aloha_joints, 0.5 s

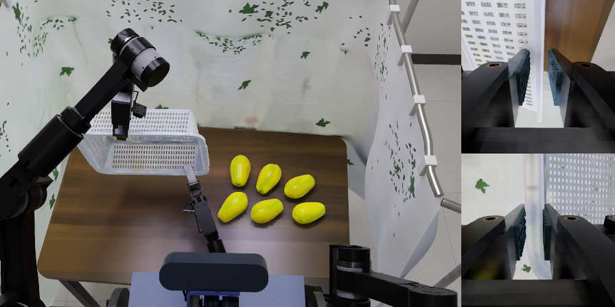R joints -62 111 -36 -92 66 35, 536 113 197, 90 36 26, -28 1 96, 13. L joints -32 85 -48 -99 118 48, 498 261 451, 9 22 -97, -100 1 -9, 18. Camera -182 -27 1434, 53 1 -85, 2 -100 0
[-0.558, 1.486, -0.834, -1.732, 2.064, 0.845, 0.21, -1.086, 1.938, -0.628, -1.614, 1.153, 0.606, 0.16]

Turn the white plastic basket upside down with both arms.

[-0.558, 1.485, -0.836, -1.731, 2.062, 0.836, 0.00, -1.084, 1.936, -0.640, -1.610, 1.151, 0.605, 0.00]
